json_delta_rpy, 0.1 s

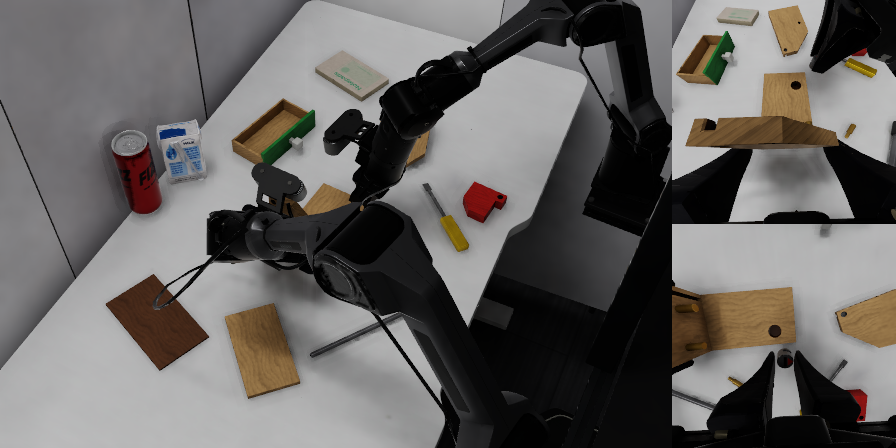R 336 -47 75, 26 -4 -97, -13 -99 0, 20. L 398 78 66, -4 -67 -74, -100 5 0, 88. Camera -14 731 1023, 30 -57 -77, -89 -46 0

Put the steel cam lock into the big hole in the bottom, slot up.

{"right": {"position": {"x": 5.3, "y": 1.5, "z": -1.6}, "rotation": {"roll": 0.0, "pitch": -0.4, "yaw": 0.6}, "grip": 0.13}, "left": {"grip": 0.82}}
